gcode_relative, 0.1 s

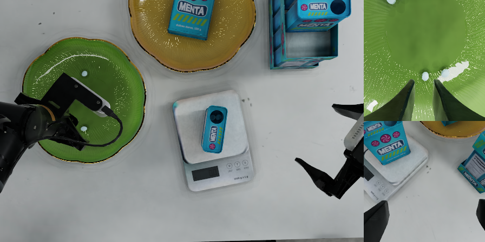R 257 -240 158, 37 52 -77, 80 -60 -2, 99. L 300 212 49, 1 -2 -100, -63 -78 1, 19. Camera 288 -29 805, 0 2 -100, -4 -100 -2

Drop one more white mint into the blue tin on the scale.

T1 G91 G1 X0.0 Y0.0 Z0.0 A0.0 B0.0 C0.0 S99.7
T2 G91 G1 X-0.8 Y-0.2 Z-6.8 A0.1 B0.2 C0.2 S19.9
